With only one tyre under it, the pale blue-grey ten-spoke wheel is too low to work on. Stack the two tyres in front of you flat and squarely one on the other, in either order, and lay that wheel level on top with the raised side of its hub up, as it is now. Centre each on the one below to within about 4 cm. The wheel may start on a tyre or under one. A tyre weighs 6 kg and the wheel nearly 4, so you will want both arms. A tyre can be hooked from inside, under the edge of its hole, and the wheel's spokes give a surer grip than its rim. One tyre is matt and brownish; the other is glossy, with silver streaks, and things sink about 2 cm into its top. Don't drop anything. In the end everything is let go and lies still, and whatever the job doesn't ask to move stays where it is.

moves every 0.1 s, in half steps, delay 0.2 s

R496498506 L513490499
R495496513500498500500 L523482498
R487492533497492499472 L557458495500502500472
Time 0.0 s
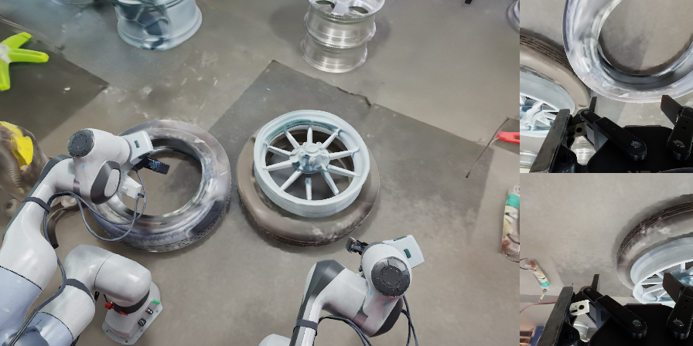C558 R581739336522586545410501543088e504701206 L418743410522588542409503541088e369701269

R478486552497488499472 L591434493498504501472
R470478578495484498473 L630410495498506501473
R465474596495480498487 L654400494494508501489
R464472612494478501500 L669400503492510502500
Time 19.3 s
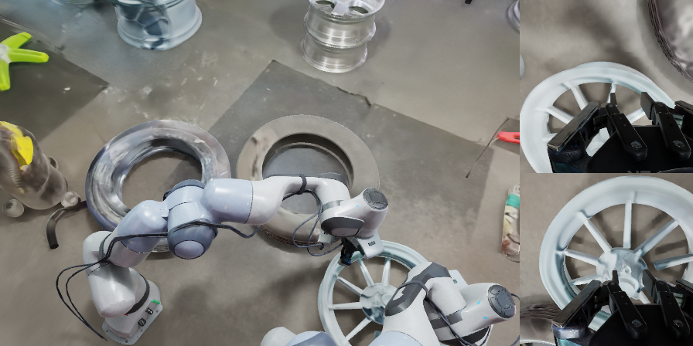C558 R620782308496599515447511416040e525676244 L567792353493598484532518593040e454706349

R348452567504488485500 L315472571475482516500
R350456570504488485500 L310472566476482515500
R349460575505490487500 L309474563479484512500
R348464580506490489500 L309478563479484512500
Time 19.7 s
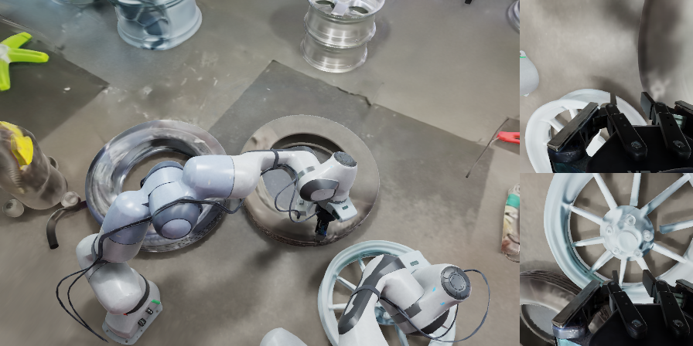C558 R597774320501598520455518412040e511682229 L545790369487595470521532593040e442698356

R346466585509490491500 L308480561480484509500
R345470588509490491500 L310482560482484508500
R345474590510490493500 L314482556483484506500
R347476593509492491500 L318482550483484506500
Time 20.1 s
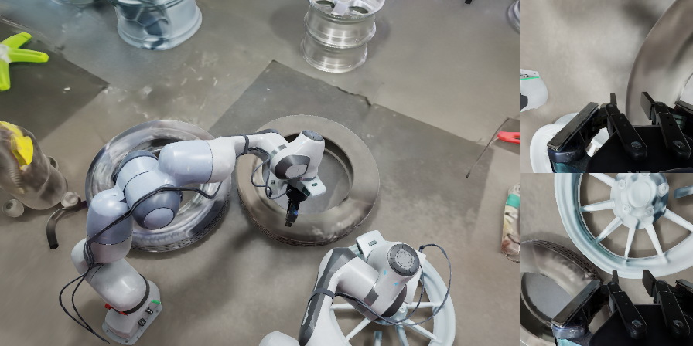C558 R575768334505597524462524410040e507689219 L521788383484591462512540591040e430690357

R351480598509492491500 L324482544483486506500
R352482600509492491500 L329484540484486503500
R352484604508492494500 L334484538484486503500
R353486611506492495500 L338484536485486500500
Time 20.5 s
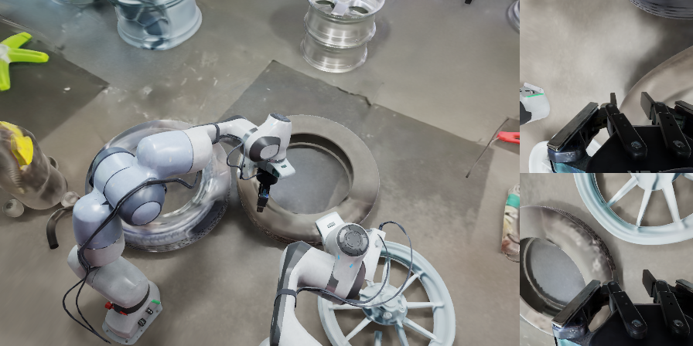C558 R555765346508596528468530410040e508691216 L499787394482588456506545589040e421685357

R350490618505490496500 L343484532485488500500
R347496626504490498500 L344486531487488500500
R345502632504490498500 L347486527487490501500
R342506633502490499500 L348488529489490501500
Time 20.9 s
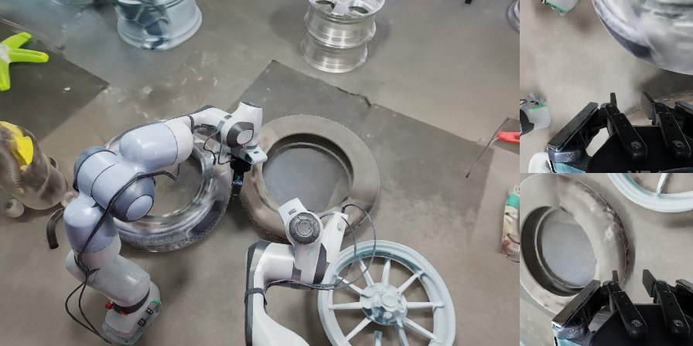C558 R531761361513592536476538411040e511687220 L473786405482584449499551586040e414682356

R342508633502490499500 L347490527492492502500
R342510635501490497500 L349490526493494503500
R352512637502490495500 L350490524493494503500
R356514640504490494500 L354490522493494503500
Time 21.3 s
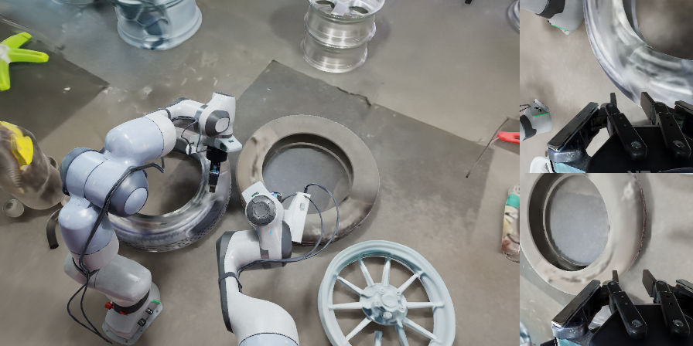C558 R507761376513590541482542411040e511680234 L453786413484582445494555583040e409681357

R357518644504490494500 L356490518492494502500
R354520645505488496500 L358492518492494502500
R350522647504488498500 L361492514492496502500
R347522649505488502500 L365494514492496502500
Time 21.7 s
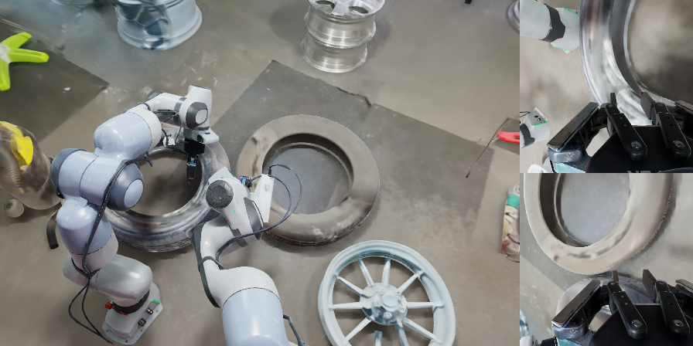C558 R487763392518588545490547412040e511676255 L432786419483580442490557581040e405681359

R347526651504488505500 L369496513493496499500
R348530652503490507500 L371498512493496499500
R350542656502490508500 L371500512491496500500
R352560655500490504500 L373502511491496500500
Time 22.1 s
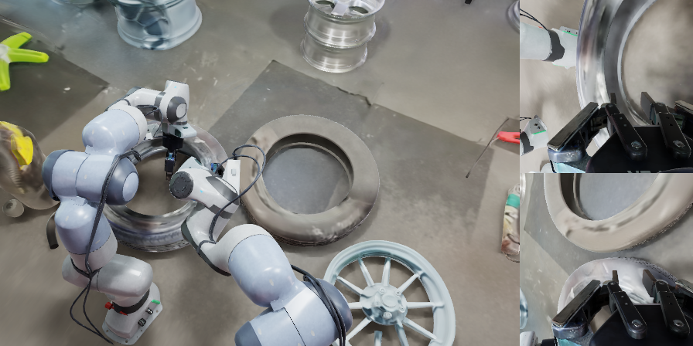C558 R469765407520584551500552415040e518677279 L415786423483579440487558580040e401681360

R356578651502490499500 L374504510491496500500
R362588648506490495500 L376504509491496500500
R377598643511490490500 L378506504491498500500
R391606639513490490500 L380506499493498499500
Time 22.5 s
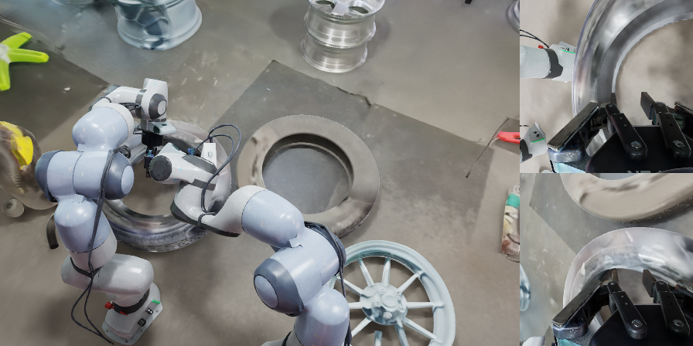C558 R445772427515582555508554416040e520691311 L393787427484577439484560579040e397682362

R422598616511492490500 L402504493493498499500
R447588595509494491500 L425502491495498498500
R475560569506498493500 L456500492
R492536548506500493500 L479498492
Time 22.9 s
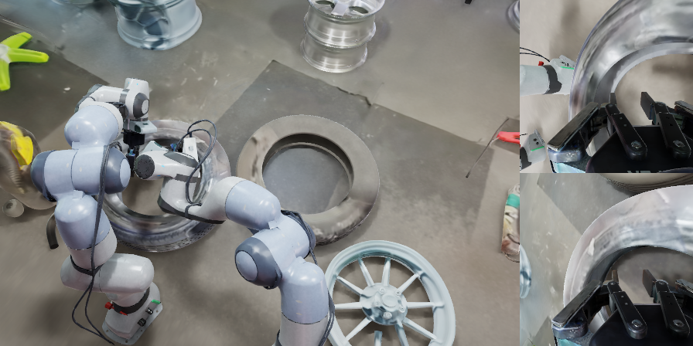C558 R430784441514579560515558420040e511706325 L378788427484576437483561577040e394683364

R501520535504500494500 L490498493
R505514524504500494500 L492498493
R505516520504502494500 L492498493
R506522517504502494500 L492498493
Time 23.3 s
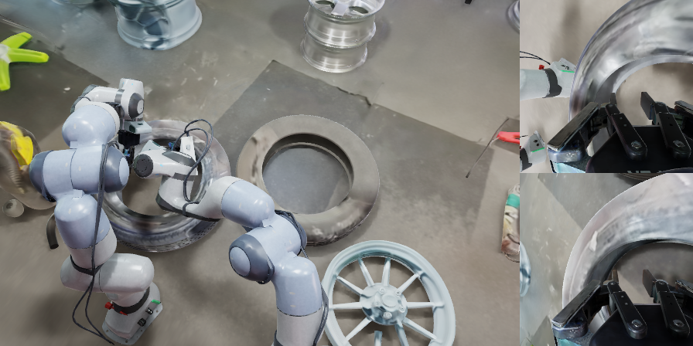C558 R429786445514578561515559421040e507712328 L376788427484575436483562577040e393684365

R502522514 L497498493
R499520512 L499498494
R497512508 L502498495
R498504505 L503500496
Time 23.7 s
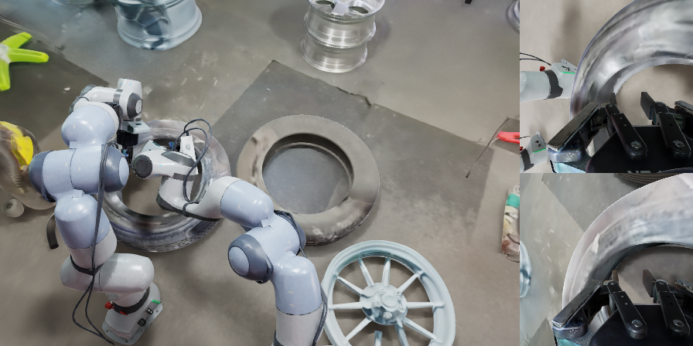C558 R430788446516577562517559421040e507713328 L375788427485575436484562577040e393684365

R501496502
R502494499
R503494496
R502496495
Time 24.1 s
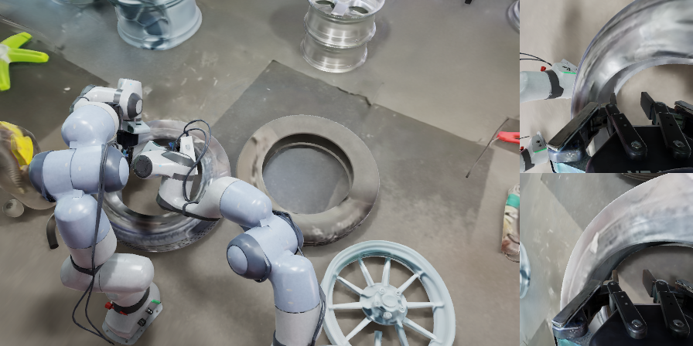C558 R429789448516577562517560421040e506716329 L375788427485575436484562576040e393684365

R502498495
R502498495
R502498495
R503498496
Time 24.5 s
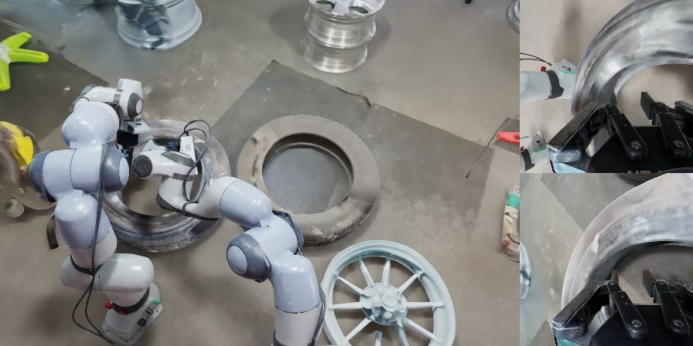C558 R429789448516577562516560421040e506715329 L375788426485575435484563576040e393684365

R503498496
R503498496
R503498496
R503498496
R503498496
R503498496
R505500496
R503500496
R504502498
hold
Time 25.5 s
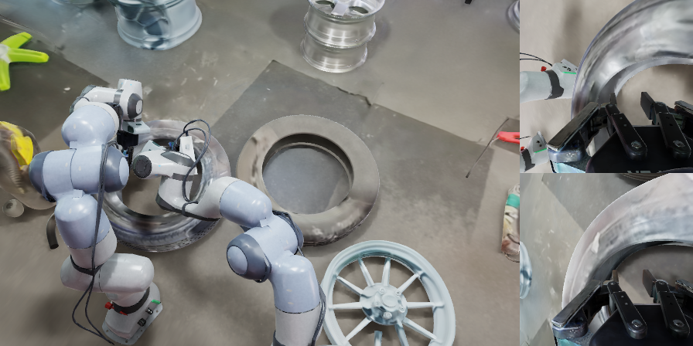C558 R429788447516577562516560422040e506715329 L375788426485575435484563576040e393684365

hold
hold
hold
hold
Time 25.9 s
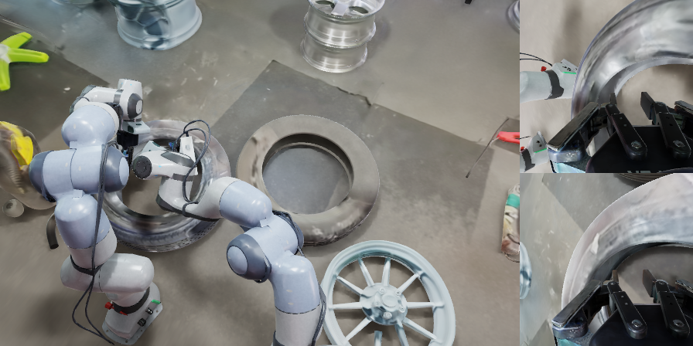C558 R430789447517577562516560422040e506715329 L375788426485575435484563576040e393684365

R498514501 L501512502
R498528501 L501526502
R496556502 L500556504
R494580505 L499582507
R488580508 L499582507
R483592510 L498592510
R479598512499496503500 L497598512
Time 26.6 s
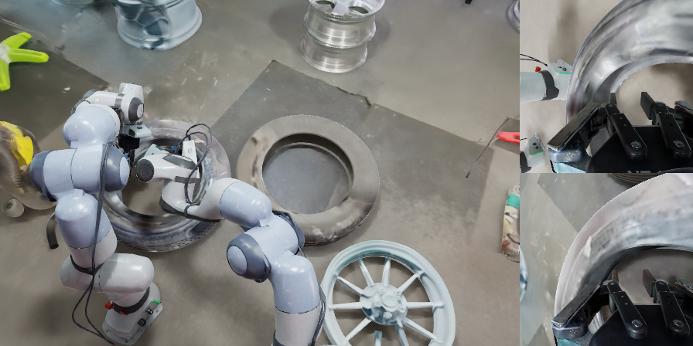C558 R432796446518577561516559421040e506716330 L375795426484576436485562577040e393685367

R477592513 L497592512
R480596514499496498500 L493596512498494505500
R483596517499498494500 L488598512498494510500
R495584518500498485500 L476586511499494521500
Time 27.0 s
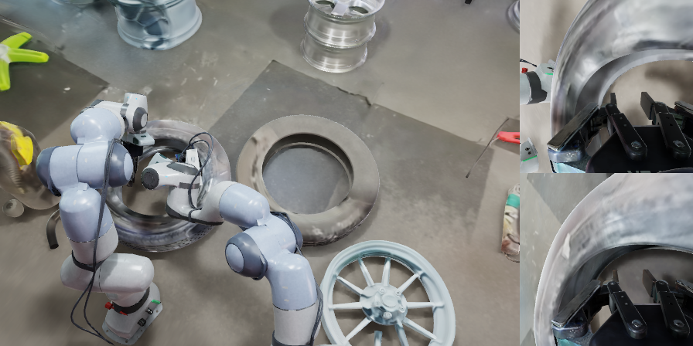C558 R432809446518578560517558420040e504721332 L374808427483575436485562577040e393688372

R505570520498500477500 L467574509499496531500
R514554520496500469500 L458556509498498538500
R519542518496500462500 L456544510499498540500
R507528519496498473500 L467530511501498530500
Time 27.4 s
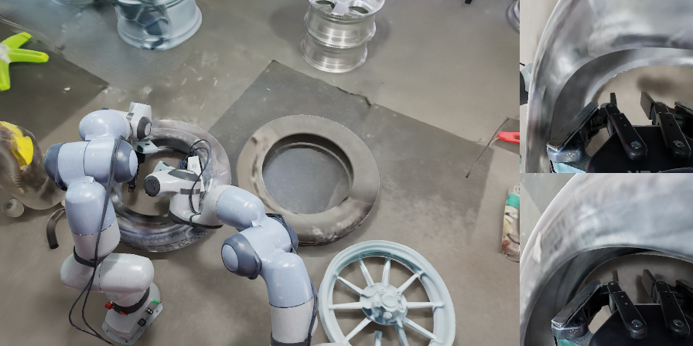C558 R435819445525577559521555419040e502726333 L371817426478573435478561576040e394692377

R501522517497498479500 L468522513500498524500
R503518516497496484500 L468514513500498518500
R508512516497496488500 L467508513500498513500
R509508514497496493500 L469504514501498511500
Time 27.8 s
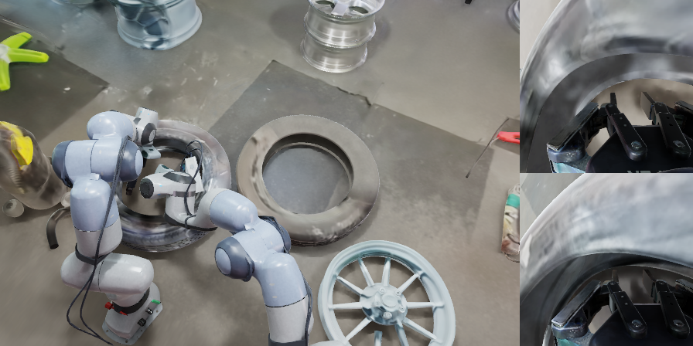C558 R440822446536573558527551418040e498730333 L367821426468569435470558576040e396695380

R506504513497496495500 L472502515502500508500
R507500510497496495500 L474500514501500506500
R504500509496496497500 L480502514
R506496508496496497500 L479500512
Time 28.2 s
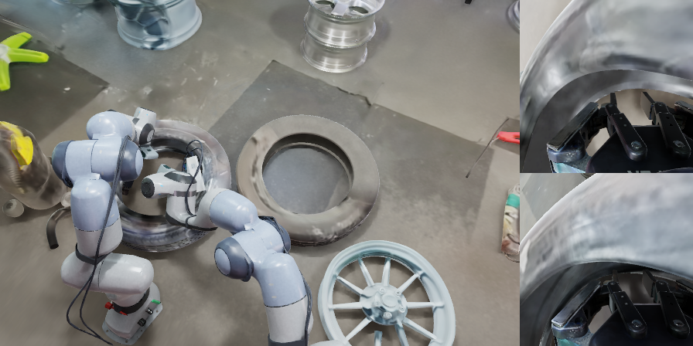C558 R442822447538573557528550418040e498730333 L363820426466568435468557576040e396695380

R507494506496496497500 L477498513
R506494504496496497500 L477498513
R505494502496494497500 L479498512
R505494502496494497500 L483498510
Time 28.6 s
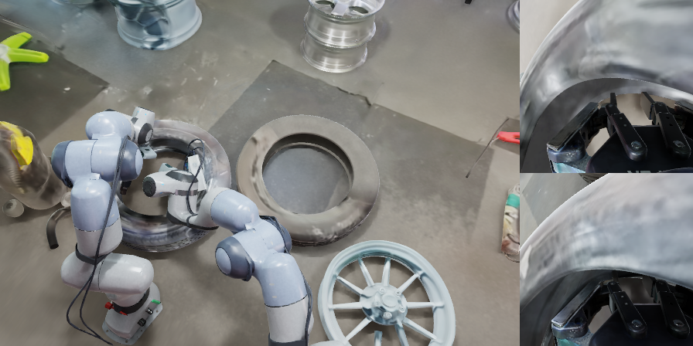C558 R443821447538572557528550418040e498730333 L362820426466568435467556576040e396695380

R504494500496494497500 L483498510
R504496500496494497500 L483498510
R504496500496494497500 L483498510
R504496500496496497500 L483498510
R505494502 L483498510
R505494502 L485498509
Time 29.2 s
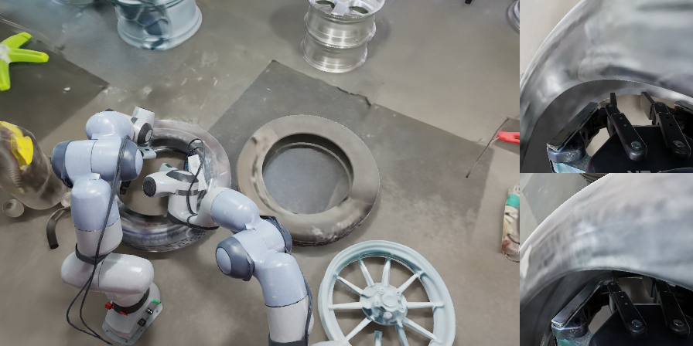C558 R443822447538573557529550418040e498730333 L361820426466568435467556576040e396695380

R505494502 L485498511
R505494502 L485498511
R505494502 L487498510
R510492502 L485496509
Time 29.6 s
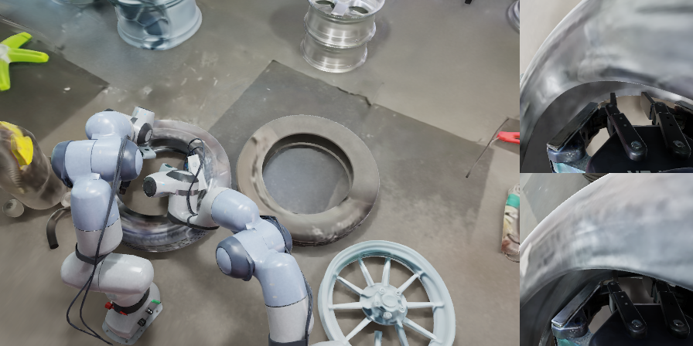C558 R443821447538573557530549418040e499729333 L361820426466568435467556576040e395695380

R512490503 L482494508
R518488505 L475492507
R525484506 L469488505
R529480506 L464484503
R535476508 L460482503
R537468509 L460474503
R537462509 L457468502
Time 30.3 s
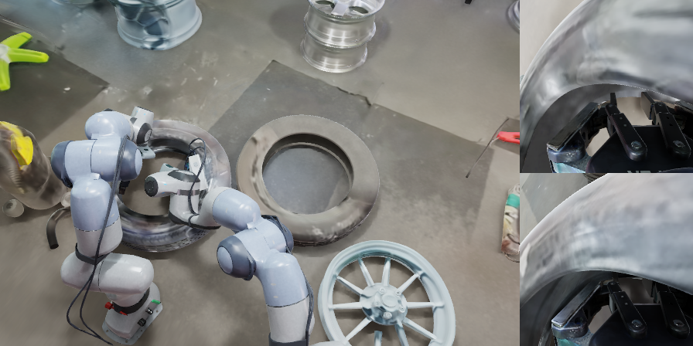C558 R444822447536573557530549418040e500729333 L360819426466568435468557576040e395695380

R537452509 L460458503
R537442509499504494500 L461448503
R537432509501504493500 L461438503
R537422509501504493500 L463428502503496505500
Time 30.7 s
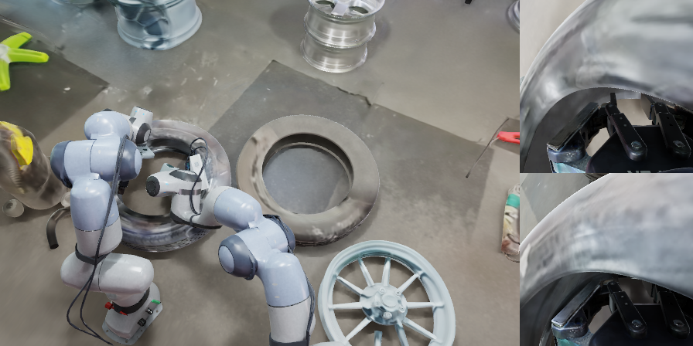C558 R444821447535574558530549418040e501728333 L360819426466568435469557576040e395695380

R537410509501504493500 L464416503503496505500
R537398509501504493500 L464406503503496505500
R537386509500504491500 L464394503503496505500
R538374511500504491500 L464384503503494507500
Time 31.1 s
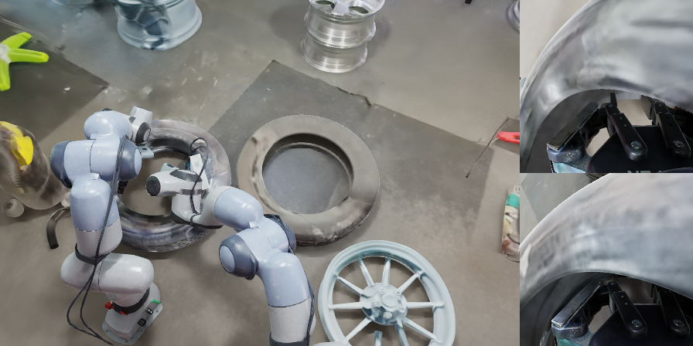C558 R443821447534575557530549418040e501727333 L359819426466568435470558576040e395695380

R535362513502504490500 L460376505506494508500
R531350514502504490500 L459368511509494509500
R528344513503504488500 L457360516511494508500
R525342515503502488500 L455354517511494508500
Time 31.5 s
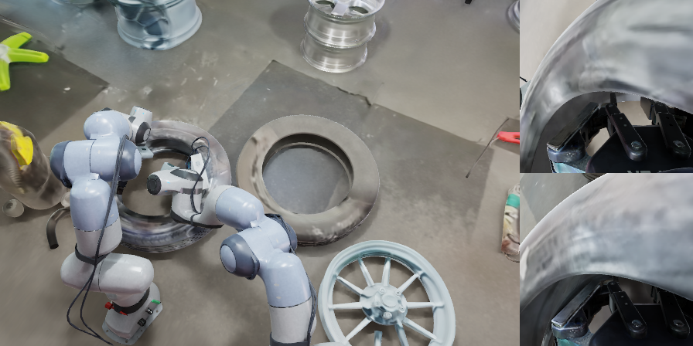C558 R444819447533575556529549418040e502726333 L359817425466566433471561574039e395695380

R521344512503502488500 L450350517511494510500
R520346510504502489500 L449352517511494510500
R519346509502504490500 L449354517511494510500
R519346509501504488500 L449354517511494510500
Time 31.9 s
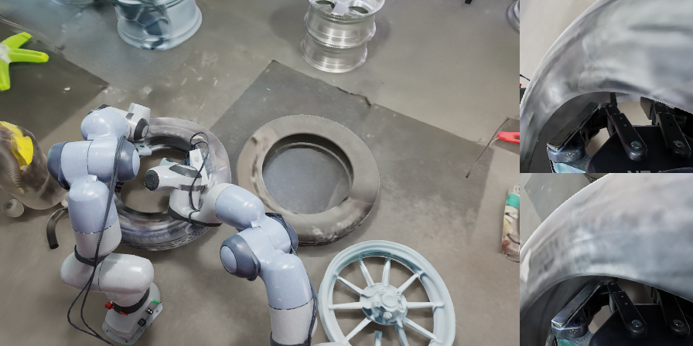C558 R444813447534575557529549418040e502723332 L359812424467566432471561573039e394693378

R519344509501504488500 L449356517511496510500
R518342511503502488500 L447356518512496512500
R519346513504502489500 L448360520512496512500
R520352515504502489500 L448366520512496512500
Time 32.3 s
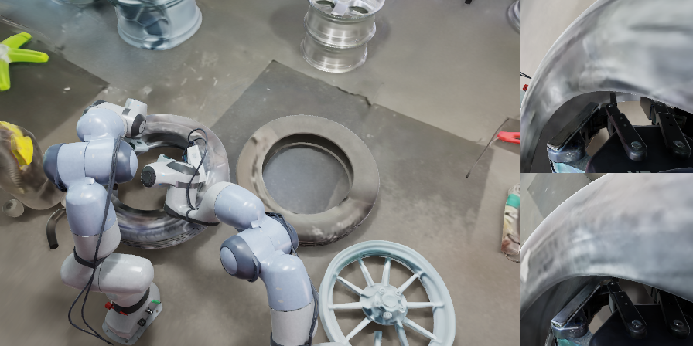C558 R442807447534575556529549418040e502720331 L358805424468565432471562573039e394691375

R522364514503504488500 L449376519514496511500
R524374513503504488500 L450384521514496511500
R524380513503504488500 L452390520512496512500
R525382515501504488500 L451394518512496512500
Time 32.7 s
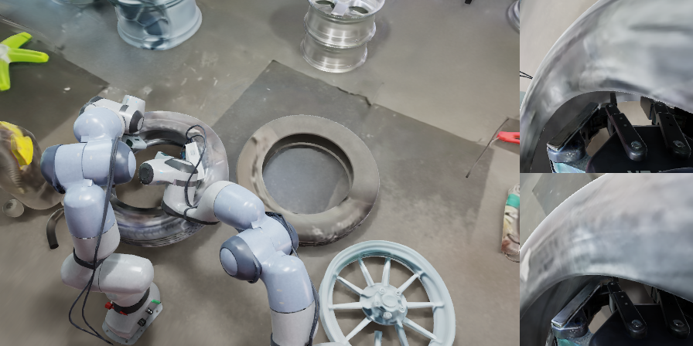C558 R442803447533575557529549418040e502719330 L358802424468565432471562573039e394690374

R525382515502504490500 L451394518512496512500
R525382515504504489500 L451396518512496512500
R525382517504504489500 L451396518512496512500
R525382517504504489500 L451396518512496512500
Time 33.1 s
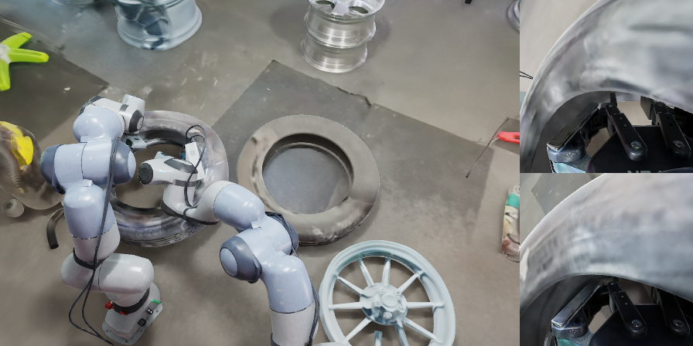C558 R442803446534575556529549418040e502719330 L358802424468566432471562573039e394689374

R527380516504504489500 L454396519512496512500
R530380517504504489500 L456394520512496512500
R534374517504504489500 L461388520512496512500
R539368517504504489500 L465380521512496512500
R543352517504504489500 L470366521512496512500
R548336517504504489500 L475350523514496511500
R550316517503502488500 L475332523514496511500
R549302515503502488500 L474316521514496511500
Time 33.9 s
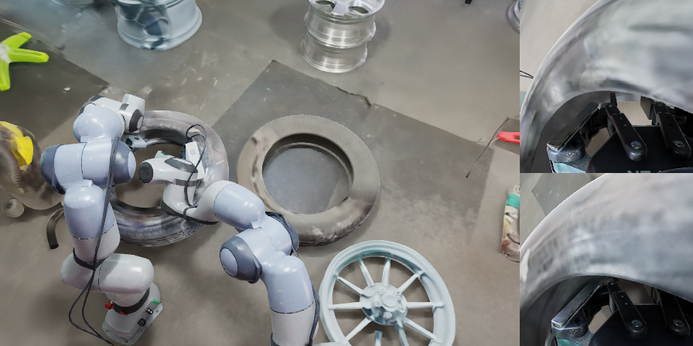C558 R442801447533576556528549417040e502717329 L358799424468565431471562572039e394689373

R543290511503502488500 L472306520514496511500
R537286509504504489500 L466300518516496510500
R535284508504504489500 L464300517516496510500
R532286507502502490500 L459300517516496510500
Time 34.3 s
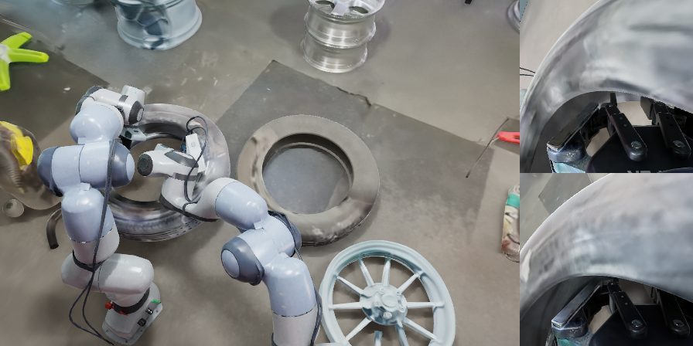C558 R444791448534575557529549418040e503714327 L360789425468565431471563572039e394687370

R538294511502502490500 L467308513515496513500
R546302514502500490500 L475316514515496513500
R567316520503498492500 L498334510515494513500
R583328523503496492500 L517346508515492513500
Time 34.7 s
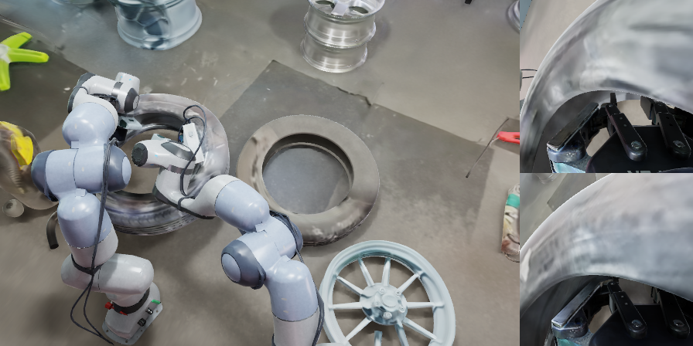C558 R445777448534575557530549418040e504709325 L361775425469565431471563572039e394684365

R608344529503492492500 L546366505515488513500
R630356537505488491500 L572380499515484513500
R647366542506486493500 L594394494514480511500
R656372542506484493500 L605402489513478509500
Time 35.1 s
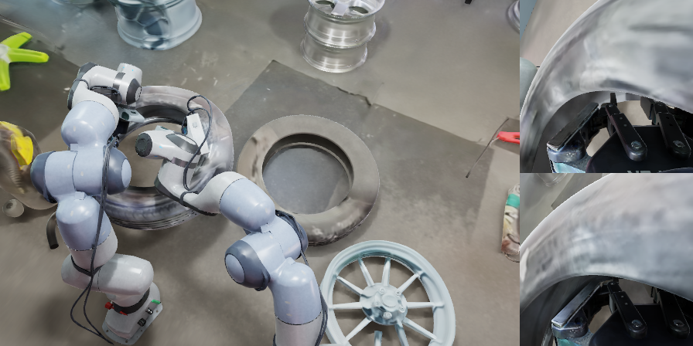C558 R452769450533576557532547418040e509705323 L368766425470564430467562571039e396683363

R655374540507484492500 L609404487513478509500
R653372539509484491500 L606404486513478509500
R648368537509484491500 L603402485511478510500
R644366539512484492500 L601400486511476510500
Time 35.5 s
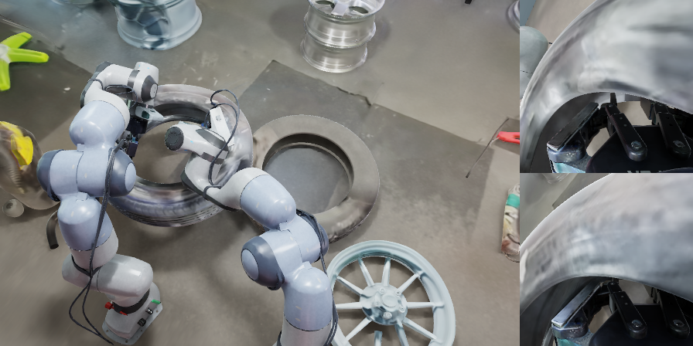C558 R470769456527577558539546420040e519700321 L389766423475565428462562569039e399683363

R643364541512484492500 L601400486511476510500
R642362544514484491500 L602402488511474510500
R641360547513484490500 L603404489510474511500
R641358547513484490500 L605404489510474511500
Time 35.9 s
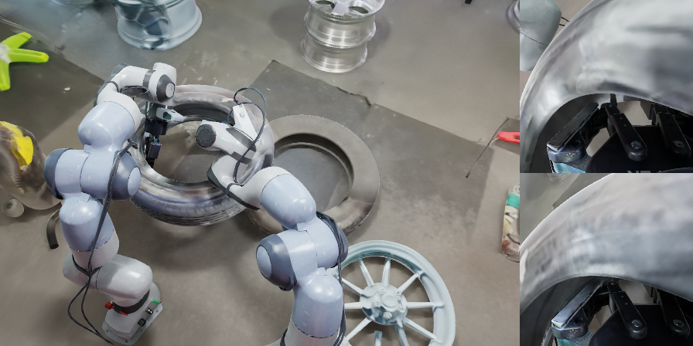C558 R487770460521578559545546423040e528697319 L408765420480566427457561567039e402683363

R640358549514484491500 L606404490508474512500
R641356551515484491500 L606404490507474510500
R639354552517484490500 L606402490505474511500
R638354555517486490500 L606402490505474511500
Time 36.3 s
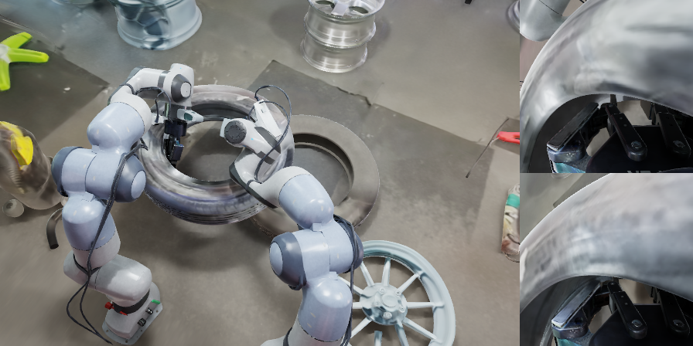C558 R503771463516578560551546427040e535696318 L428765418485566427452560564039e406684363

R636354556518486492500 L606402490505472511500
R636354560518486492500 L608402490505472511500
R634354565519484493500 L609402489504472509500
R634356570519484493500 L610404490506472508500
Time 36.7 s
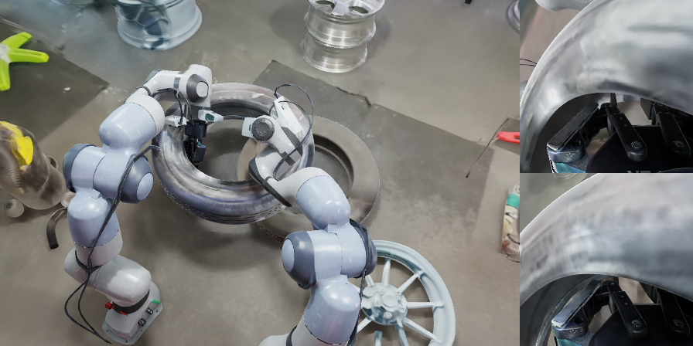C558 R519770466512579561557545431040e542696317 L447765416491566425446560560039e410686366

R634358574520484495500 L613404491506472508500
R634356579522484494500 L615404491504474509500
R635352585522484496500 L617402490504474509500
R634350590525484497500 L618402489503474507500
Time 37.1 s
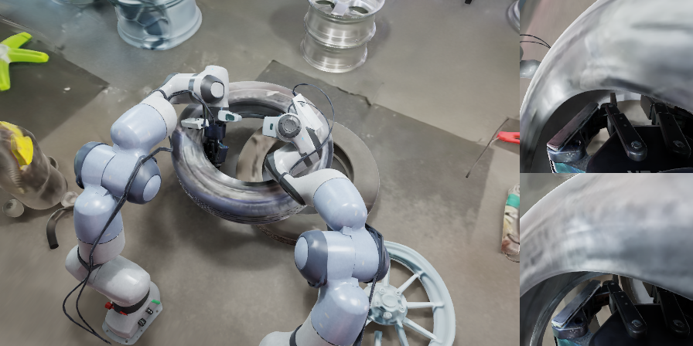C558 R534771467507580560562543435040e550698316 L466765415497567425441559555039e415689368

R635348591525486497500 L620402488503474505500
R637348591525486497500 L624400486501474506500
R636350589525486497500 L623398485501474506500
R637350586523488498500 L625396484501476506500
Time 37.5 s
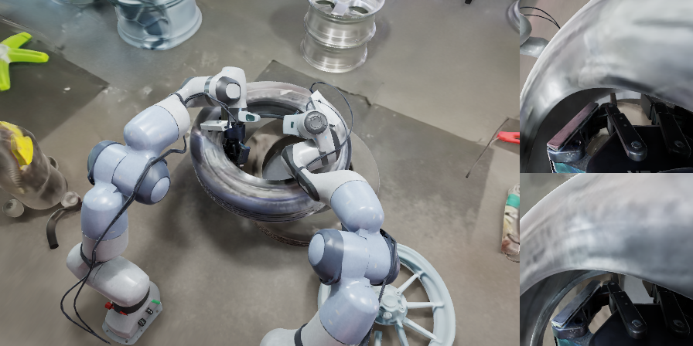C558 R546770471502580560567544440040e557702317 L483765414502567426437558551039e419692370

R636352582523488498500 L626396481500476504500
R635352581524488500500 L626394481498476505500
R627360578524490500500 L614400480497478504500
R618368573524492500500 L603406480497480504500
